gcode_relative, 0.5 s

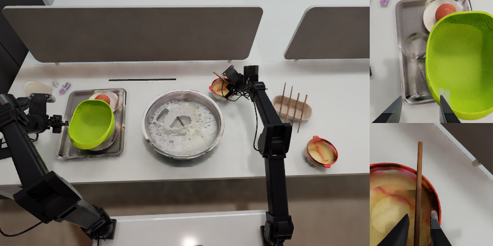R 676 -190 81, 68 32 -65, 65 -67 35, 26. L 316 499 227, 57 0 -82, 1 -100 0, 43. Camera -97 24 915, 54 1 -84, 4 -100 2

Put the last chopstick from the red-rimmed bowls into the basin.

T1 G91 G1 X0.8 Y0.4 Z-4.6
T2 G91 G1 X0.0 Y0.0 Z0.0 A0.0 B0.0 C0.0 S43.8
